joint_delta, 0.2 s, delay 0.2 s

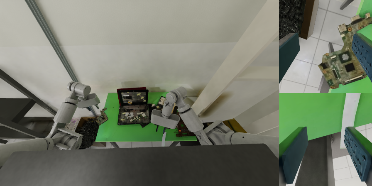R joints -64 95 63 -91 17 123 54, 304 -145 84, -16 5 -99, -32 -95 0, 39. L joints -116 -94 108 -89 1 107 -34, 506 387 89, 17 4 -99, 27 -96 1, 58. Torso joints 266. Base. Camera 60 0 772, 66 -1 -75, -3 -100 -1

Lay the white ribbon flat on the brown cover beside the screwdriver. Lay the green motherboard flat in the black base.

R500500500500500500500501 L500500500500500500500501 B504481500
